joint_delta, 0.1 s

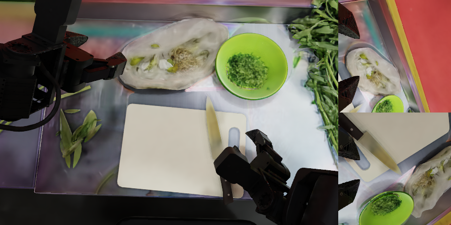R joints -7 -36 51 -138 -27 80 -32, 331 -94 80, 62 12 -77, 68 -58 45, 38. L joints -32 63 -24 -124 104 63 41, 469 204 267, 58 -27 -77, -43 -90 0, 69. Camera 172 71 890, 27 1 -96, 3 -100 0

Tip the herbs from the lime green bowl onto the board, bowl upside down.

R391460588516520513546495 L500500500500500500500501
